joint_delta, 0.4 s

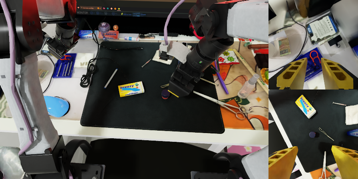R joints 17 89 60 -50 -18 -48, 275 -84 99, 9 35 -93, 92 -39 -5, 83. L joints 7 121 84 -36 -25 -53, 442 347 41, 21 46 -86, 90 -43 -1, 34. Camera -81 3 544, 57 8 -81, 8 -100 -4

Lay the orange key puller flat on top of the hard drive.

R390530494546467408501 L495496500507473498499
